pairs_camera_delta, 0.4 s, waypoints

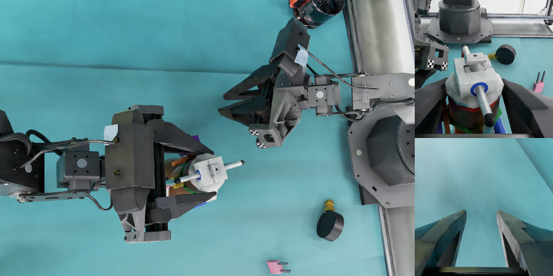R 33 -55 744, -88 3 48, 28 -78 56, 25. L -1 43 568, 88 4 47, 7 97 -21, 44. Camera 696, 37 -21 -90

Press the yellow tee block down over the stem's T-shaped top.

R: position x=+19 y=-43 z=+42 rotation rx=-1.9 ry=+29.5 rz=-3.2 grip=+3 | L: rotation rx=+0.0 ry=-0.1 rz=+0.0 grip=-44
